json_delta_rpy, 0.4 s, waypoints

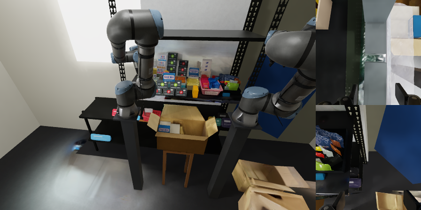R 258 -622 295, 46 2 -89, 0 -100 -2, 88. L 312 328 81, 0 -20 -98, -100 0 0, 59. Camera -798 95 629, 83 9 -56, 10 -99 0

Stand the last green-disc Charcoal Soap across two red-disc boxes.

{"right": {"position": {"x": 0.0, "y": -0.1, "z": 0.2}}, "left": {"position": {"x": 2.5, "y": 76.3, "z": 25.0}, "rotation": {"roll": 3.3, "pitch": -5.8, "yaw": 36.3}}}
